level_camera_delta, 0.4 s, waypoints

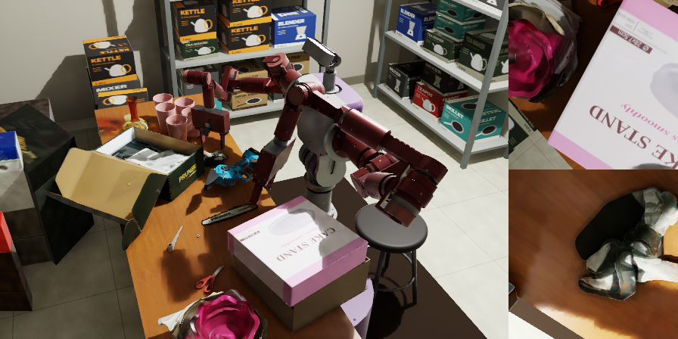R -177 1138 1862, 4 100 -3, -87 5 49, 92. L 20 842 1124, -30 95 -7, 38 18 91, 92. Camera 1256, 0 56 83, 100 0 0

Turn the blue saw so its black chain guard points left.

R586510441497517481483 L494562574494542485468
